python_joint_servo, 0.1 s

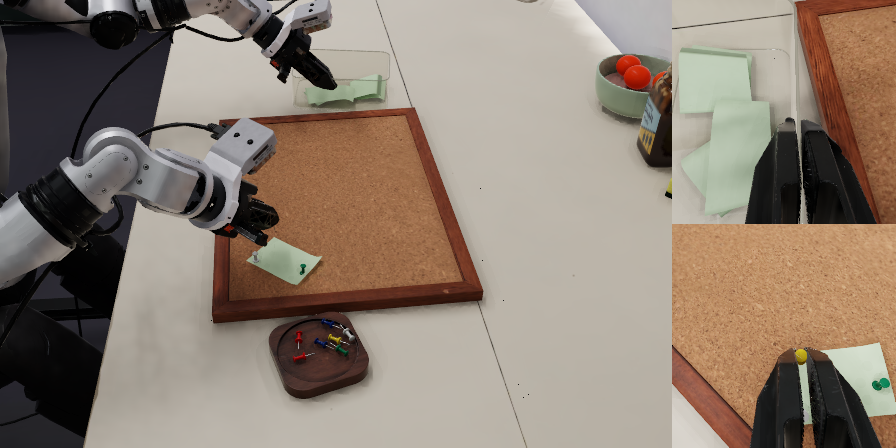R joints -38 -35 13 -11 17 65 35, 349 -99 60, 53 51 -68, 70 -71 2, 5. L joints -54 29 1 36 -11 53 -21, 444 227 50, 73 -12 -68, -15 -99 1, 2. Camera 379 -729 571, 6 77 -64, 100 -8 -1
right.servo_j([-0.656, -0.608, 0.230, -0.192, 0.296, 1.132, 0.609])
right.gripper.move(0.005)
left.servo_j([-0.945, 0.510, 0.025, 0.626, -0.192, 0.923, -0.360])
left.gripper.move(0.002)

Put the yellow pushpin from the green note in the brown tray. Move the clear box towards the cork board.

right.gripper.move(0.000)
left.servo_j([-0.983, 0.543, 0.030, 0.545, -0.203, 1.033, -0.374])
left.gripper.move(0.000)
